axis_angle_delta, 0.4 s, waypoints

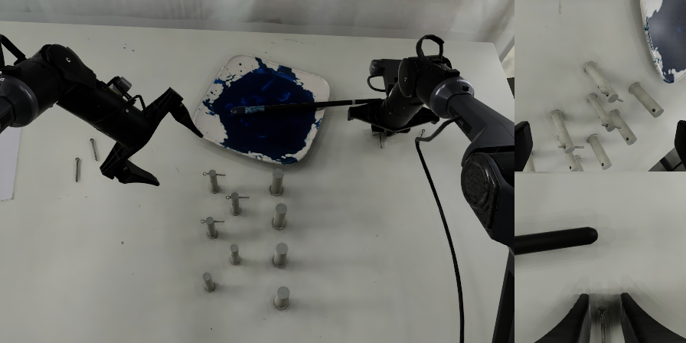R 502 -255 13, 23 -2 -97, -4 -100 1, 21. L 364 132 125, -1 -57 -82, 60 -66 45, 100. Camera 4 0 716, 49 -1 -87, 2 -100 2

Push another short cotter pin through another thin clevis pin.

right position: 0.0 0.5 1.5; rotation: 0.11 0.98 -0.18 7.1; gripper: 2.3
left position: -0.4 -0.4 0.0; rotation: -0.98 0.15 0.16 2.9; gripper: 10.0
